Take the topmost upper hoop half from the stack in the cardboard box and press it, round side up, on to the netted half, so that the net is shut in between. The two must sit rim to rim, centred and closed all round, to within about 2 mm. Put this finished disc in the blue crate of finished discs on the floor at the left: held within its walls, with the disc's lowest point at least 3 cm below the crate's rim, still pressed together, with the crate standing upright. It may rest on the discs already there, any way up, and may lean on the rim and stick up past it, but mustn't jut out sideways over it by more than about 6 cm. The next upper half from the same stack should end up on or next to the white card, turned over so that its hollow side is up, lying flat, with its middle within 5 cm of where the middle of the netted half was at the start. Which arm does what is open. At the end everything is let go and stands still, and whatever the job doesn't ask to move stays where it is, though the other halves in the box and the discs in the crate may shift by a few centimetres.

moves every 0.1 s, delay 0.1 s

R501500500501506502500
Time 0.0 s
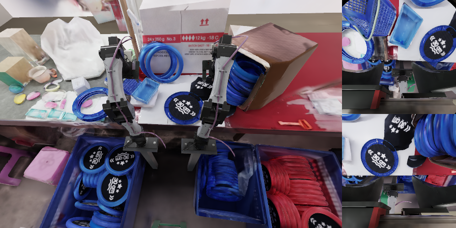C558 R557647397504588548600499494087 L438648402501588547600500498087

R503501500502511504500
R504501501504521508500
R506499500506529510500
R507496499507534512500
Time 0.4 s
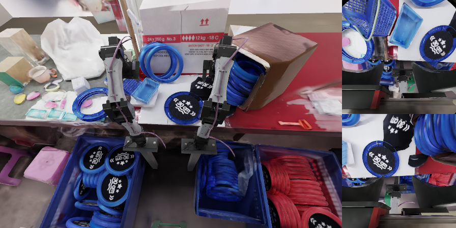C558 R557649398505588548599503484087 L438648402501588547600500498087

R508494499509536512500
R509494501510537513500
R509495501509537513500
R510495503509538514500
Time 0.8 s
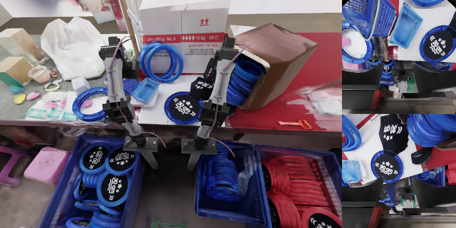C558 R560650399512586550584518449087 L438648402501588547600500498087

R511495505510538514500
R513495506511538514500
R514494506511537514500
R515493507512537514500
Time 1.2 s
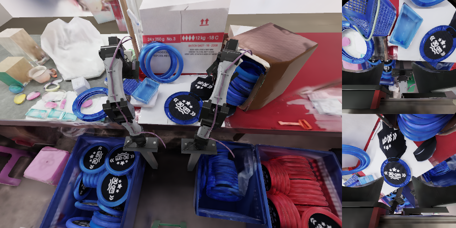C558 R563650401518584551562531427087 L438648402501588547600500498087

R516493508512537513500
R518493509512537513500
R520493509513537513500
R523494510513538514500
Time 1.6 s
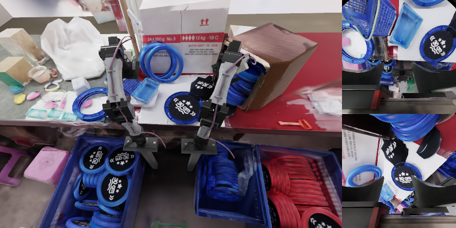C558 R569650406526582552524546415087 L438648402501588547600500498087

R524495509513537514500
R526495511513537514500
R527497511513537514500
R530499512513537514500
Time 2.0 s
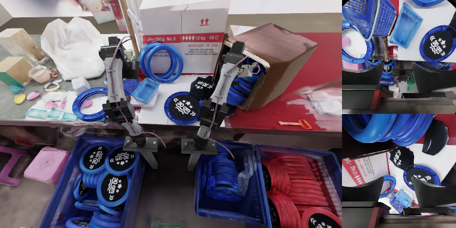C558 R575649409532579552492557418087 L438648402501588547600500498087

R532502513513536515500
R534503512513536514500
R535504512513536514500
R533503510512533513500
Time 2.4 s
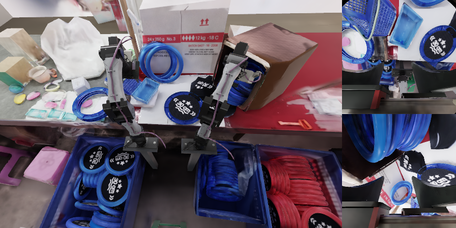C558 R584649413539578550458563434087 L438648402501588547600500498087

R531503508511531512500
R526501506510525509500
R522499504508521506500
R516498502505514504500
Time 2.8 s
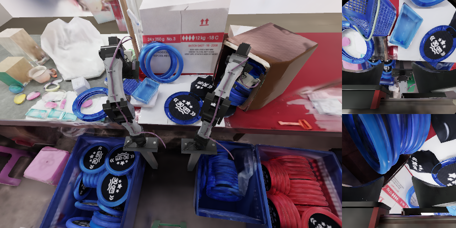C558 R591651416543578546436562455087 L438648402501588547600500498087

R511499500503509502500
R509497500502506500500
R507496499502504499500
R507496499502503499500
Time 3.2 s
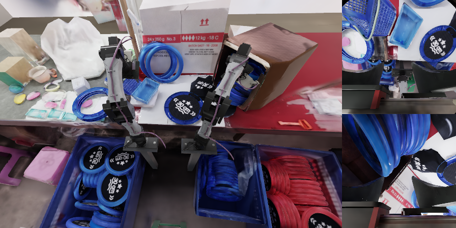C558 R593652417543578545431561461087 L438648402501588547600500498087

R506496499501503499500
R504497499
R503497500
R502498500
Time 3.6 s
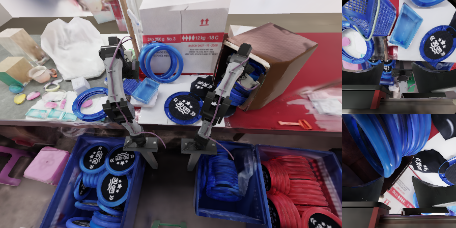C558 R594651416545578544430561463087 L438648402501588547600500498087

R501498500
R501498501
R500498501
R500497501
R500497500
hold
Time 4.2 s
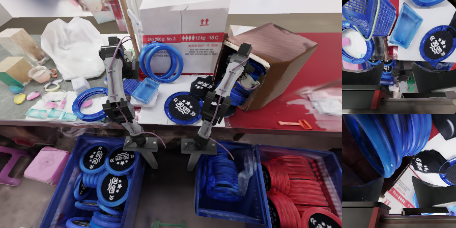C558 R595651417545577544430562464087 L438648402501588547600500498087

hold
hold
R507499506499501502500
R514499512498502503500
R519500517497502505500
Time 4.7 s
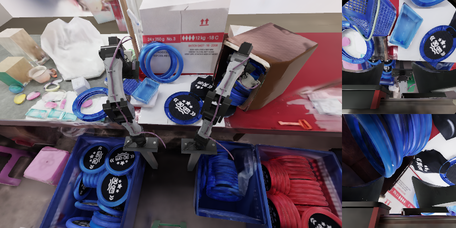C558 R597650418545578543429561464087 L438648402501588547600500498087

R518502517497502506500
R516502516498500506500
R514502515498499506500
R508507511499498506500
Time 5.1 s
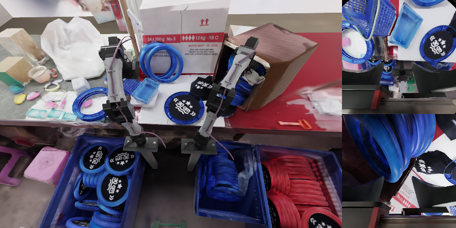C558 R604650423542583537425555463087 L438648402501588547600500498087

R503512510500498505500
R497516506500497504500
R495519505500497503500
R493526503498498504500
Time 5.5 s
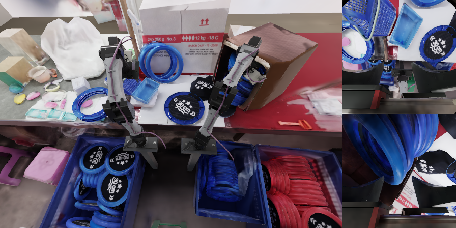C558 R606653425540583538424553463087 L438648402501588547600500498087

R491527501498498504500
R491516501500498502500
R491508499
R491499498
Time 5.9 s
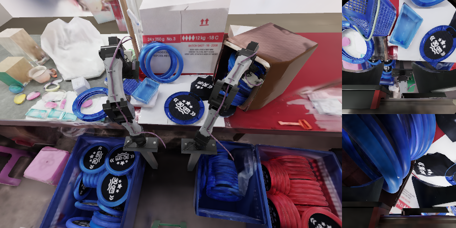C558 R606661426538586535422550462087 L438648402501588547600500498087

R492496498
R488495496501498501500
R484495493501497502500
R482494491501497502500
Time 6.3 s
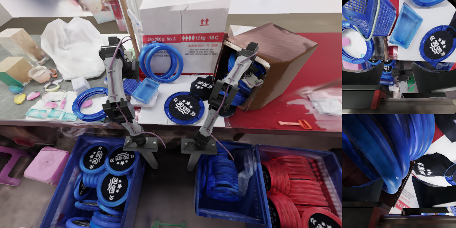C558 R605661425538586535422550462087 L438648402501588547600500498087

R480496490500497502500
R480497490500497502500
R479498491500497503500
R479499491499497503500
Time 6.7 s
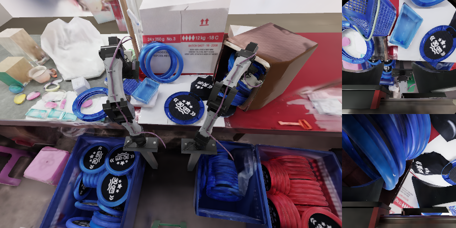C558 R603659422537586536422550461087 L438648402501588547600500498087

R479499492499497503500
R485498495499496504491
R491498497498496505491
R497497500497495506485
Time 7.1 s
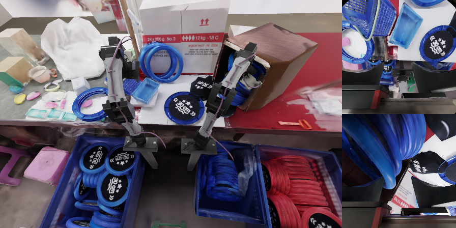C558 R600658420535587535422548461082 L438648402501588547600500498087

R502498504497494507490
R509501507497494506485
R510502507497495506490
R506501506499495504494
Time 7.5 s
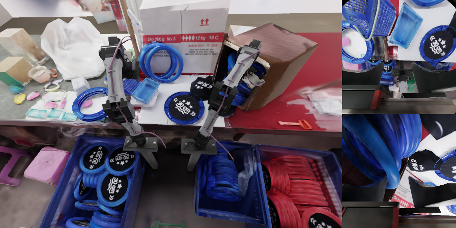C558 R600656419528590533420541457063 L438648402501588547600500498087

R502501505500496503500
R499502503500497502500
R499503503500497502500
R499504503499498502500
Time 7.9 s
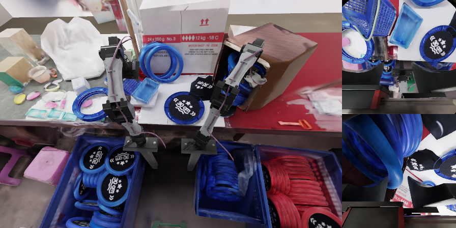C558 R602655420526591533420540455061 L438648402501588547600500498087

R500504503
R500504502
R500503501
hold
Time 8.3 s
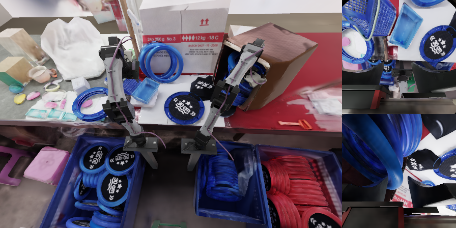C558 R602656421524591533420538454061 L438648402501588547600500498087

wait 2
R500502500
R501503501
R501503501
R501503501
R501503501
R501503501
R501502501500500500460
R501502501500500500460
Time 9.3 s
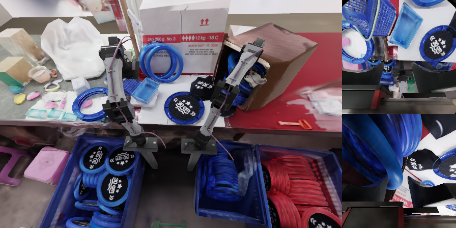C558 R601656421524591533420538453052 L438648402501588547600500498087

R500503500500500500460
R500503500500500500464
R499503499499500500464
R498502498499500501464
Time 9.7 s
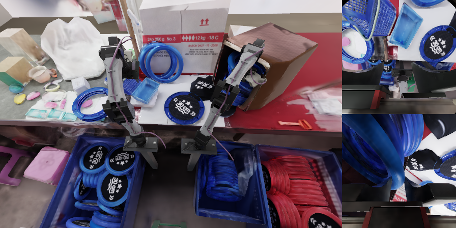C558 R602657421525591534420539454037 L438648402501588547600500498087

R498502498
R498502498
R492496495500499500490
R486491491501498499490
R479486486502497498490
R474483483504497497490
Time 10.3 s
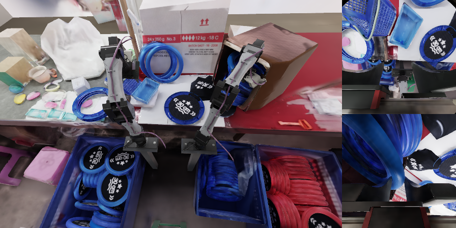C558 R600656419524591534420538454037 L438648402501588547600500498087

R466482479505495496490
R459482477506494495490
R455481474506493495490
R455481474506493495490
